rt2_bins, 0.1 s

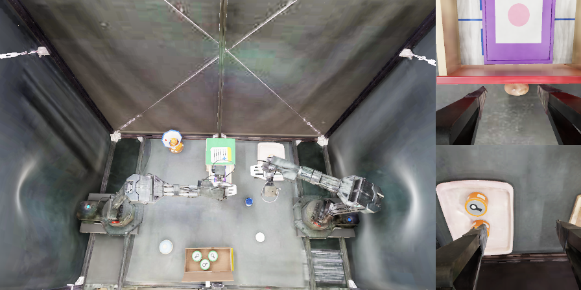R 162 -207 170, 11 0 -99, -1 100 0, 64. L 115 -1 66, 33 1 -94, 4 -100 0, 49. Camera -212 17 1258, 43 -1 -90, 1 -100 1

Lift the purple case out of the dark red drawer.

0 129 144 125 128 128 128 33 117 138 130 118 140 151 81
